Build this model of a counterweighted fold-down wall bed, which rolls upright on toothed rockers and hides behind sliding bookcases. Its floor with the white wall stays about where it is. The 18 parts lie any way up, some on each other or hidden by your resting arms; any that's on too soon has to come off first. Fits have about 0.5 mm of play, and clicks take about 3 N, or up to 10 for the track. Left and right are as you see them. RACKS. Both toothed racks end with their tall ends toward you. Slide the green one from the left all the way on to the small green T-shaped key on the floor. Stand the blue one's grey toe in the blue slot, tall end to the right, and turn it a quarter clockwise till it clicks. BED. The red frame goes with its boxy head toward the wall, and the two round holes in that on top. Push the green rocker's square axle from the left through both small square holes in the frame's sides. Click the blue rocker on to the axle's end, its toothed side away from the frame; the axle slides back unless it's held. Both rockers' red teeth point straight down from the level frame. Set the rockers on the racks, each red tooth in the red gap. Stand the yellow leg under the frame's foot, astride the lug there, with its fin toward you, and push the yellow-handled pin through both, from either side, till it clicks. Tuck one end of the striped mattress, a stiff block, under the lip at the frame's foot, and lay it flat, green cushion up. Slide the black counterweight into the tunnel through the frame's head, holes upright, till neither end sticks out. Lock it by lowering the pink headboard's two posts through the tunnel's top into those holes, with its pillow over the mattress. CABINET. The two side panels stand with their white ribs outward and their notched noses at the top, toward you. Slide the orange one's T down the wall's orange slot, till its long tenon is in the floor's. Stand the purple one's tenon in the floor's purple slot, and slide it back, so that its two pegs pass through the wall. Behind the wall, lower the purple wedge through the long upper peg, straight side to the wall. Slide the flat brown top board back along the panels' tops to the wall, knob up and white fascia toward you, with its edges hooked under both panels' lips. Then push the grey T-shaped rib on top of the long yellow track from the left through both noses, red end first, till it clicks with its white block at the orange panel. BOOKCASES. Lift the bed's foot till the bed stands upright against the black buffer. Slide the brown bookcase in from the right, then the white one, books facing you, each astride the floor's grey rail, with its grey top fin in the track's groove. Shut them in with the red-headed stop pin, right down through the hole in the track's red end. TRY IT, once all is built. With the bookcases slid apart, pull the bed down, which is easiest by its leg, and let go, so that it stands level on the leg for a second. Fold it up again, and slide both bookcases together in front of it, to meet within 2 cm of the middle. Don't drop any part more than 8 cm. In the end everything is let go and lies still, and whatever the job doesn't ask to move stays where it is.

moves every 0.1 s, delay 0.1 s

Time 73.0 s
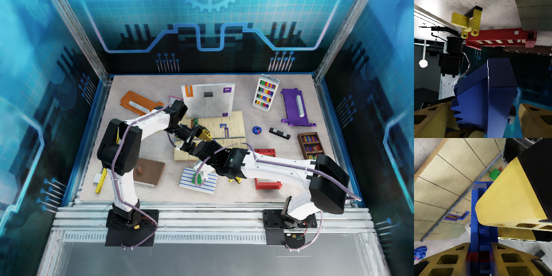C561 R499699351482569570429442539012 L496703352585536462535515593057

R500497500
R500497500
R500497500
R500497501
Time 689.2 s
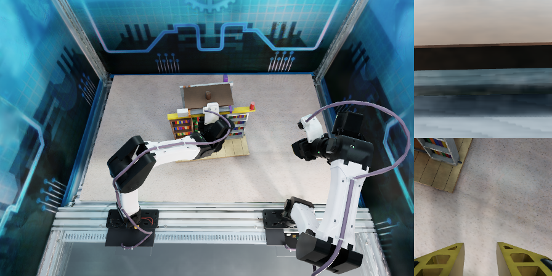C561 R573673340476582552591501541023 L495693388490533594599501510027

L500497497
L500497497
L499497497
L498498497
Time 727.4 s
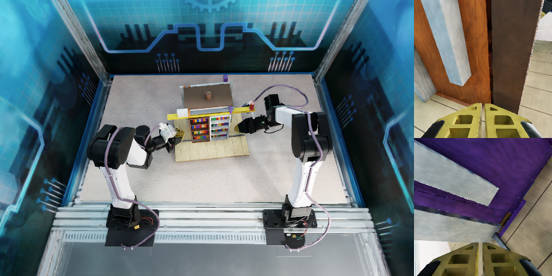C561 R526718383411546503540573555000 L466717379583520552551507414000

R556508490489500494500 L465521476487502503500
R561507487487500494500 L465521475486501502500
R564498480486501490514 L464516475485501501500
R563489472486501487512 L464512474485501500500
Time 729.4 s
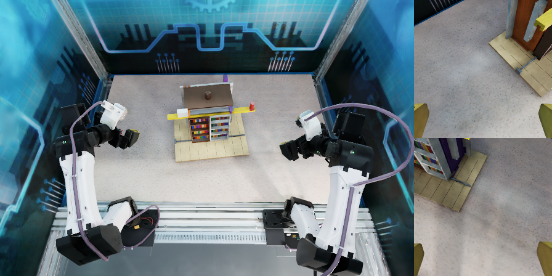C561 R568667343468572561587497549091 L422668356529567568586512451092

R516523488485508496500 L496528449475491499500
R513518490488506496500 L497528461478493498500
R509511492493504496500 L498525470481494498500
R506506495496503497500 L498523474483495497500
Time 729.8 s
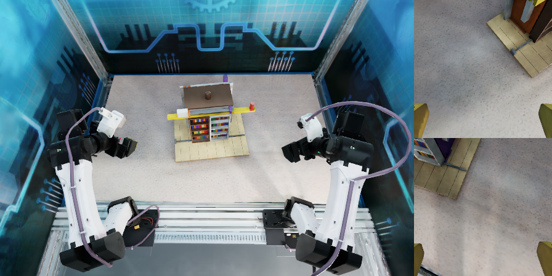C561 R571672341473580554590501543091 L421668348524574562589509455092

R503502498 L499521475485495497500
L499521476485496497500
L500520477486497497500
R499498501 L501517480488498497500
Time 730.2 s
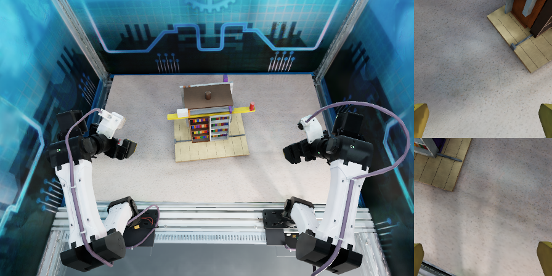C561 R573674340476582551591501541091 L420670346523577560590507457092

R499498501 L503515484490499497500
R499498501 L504512487492500498500
R499498501 L504509491494500498500
R499498501 L503506494497501499500
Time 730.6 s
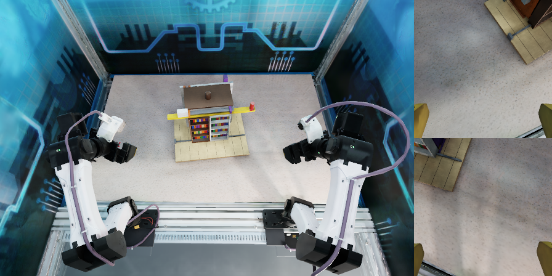C561 R573674340476582551591501541092 L420673342523581554591503458092

R499498501 L502503498
R499498501
R499498501
R499498501 L501498501
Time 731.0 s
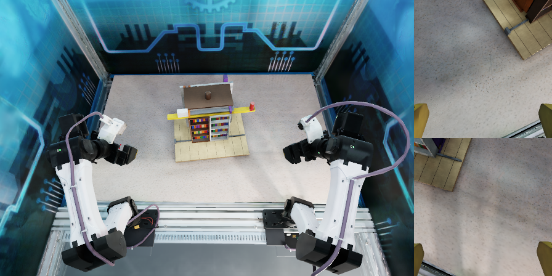C561 R573674340476582551591501541092 L420674341523582552591501458092

R499498501 L500498501
R499498501 L500498501
R499498501
R499498501 L501499501
R499498501 L501499501
R499498501
R500498501
R500498501
hold
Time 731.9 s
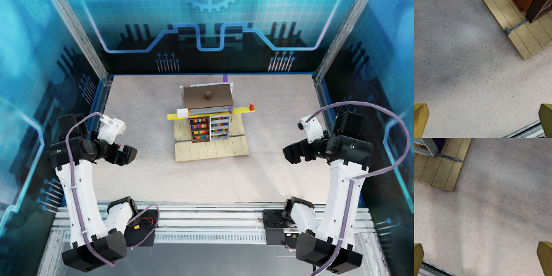C561 R573674340476582551591501541092 L420674341523582552591501458092

hold
hold
hold
hold
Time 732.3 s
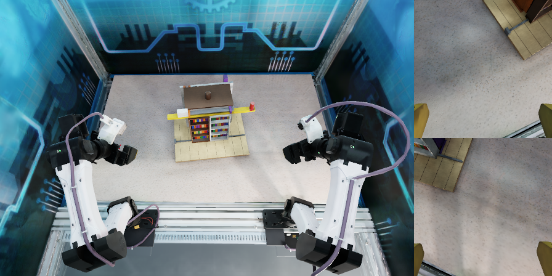C561 R573674340476582552591501541092 L420674341523582552591501458092

hold
hold
hold
hold
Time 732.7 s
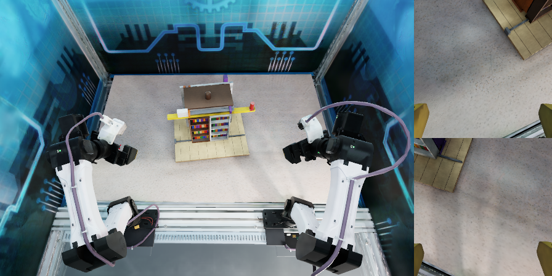C561 R573673340476582552591501541092 L420674341523582552591501458092

hold
hold
hold
hold
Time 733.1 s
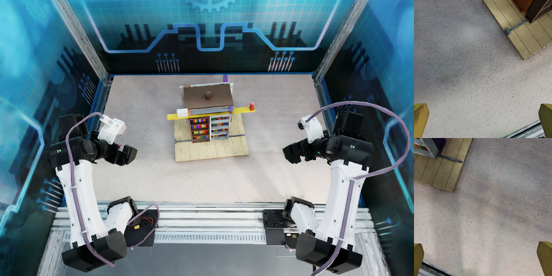C561 R573673340476582552591501541092 L420674341523582552591501458092

done
